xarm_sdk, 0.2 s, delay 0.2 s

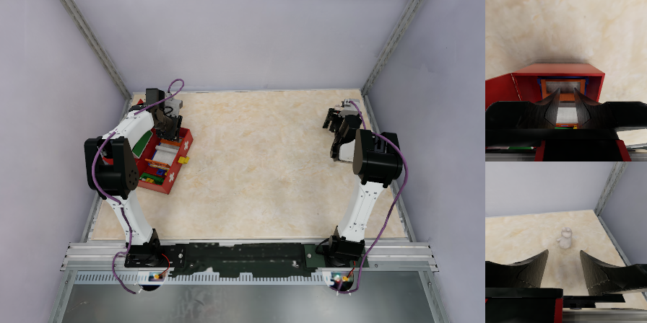R 550 -398 58, 97 -17 -15, -17 -99 0, 69. L 453 289 57, 43 -10 -90, -25 -97 -1, 30. Camera -107 -19 862, 48 3 -88, 0 -100 -3
right.set_servo_cartesian([549.6, -397.8, 57.8, -179.6, -81.1, -10.1])
right.set_gripper_position(673)
left.set_servo_cartesian([453.1, 289.3, 57.3, -179.3, -26.1, -15.0])
left.set_gripper_position(287)

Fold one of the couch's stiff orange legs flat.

right.set_servo_cartesian([549.7, -397.8, 58.0, -179.6, -81.2, -10.1])
right.set_gripper_position(675)
left.set_servo_cartesian([443.3, 296.2, 43.5, -179.2, -23.3, -15.7])
left.set_gripper_position(291)
